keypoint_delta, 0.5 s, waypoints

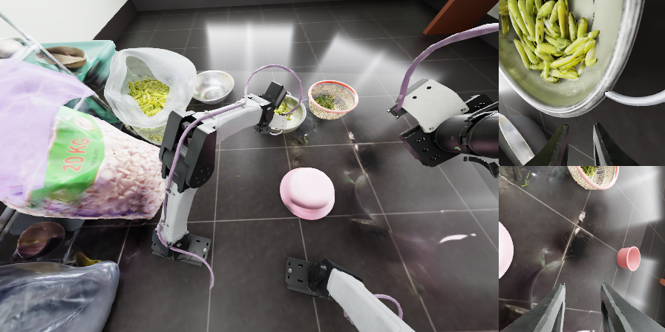R 346 253 201, 30 73 61, 72 -60 36, 29. L 45 496 468, 3 80 60, -8 60 -80, 19. Camera 604, -2 89 45, 100 3 0

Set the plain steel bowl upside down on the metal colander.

R500500500496503498503497502 L363545559482449568471422551
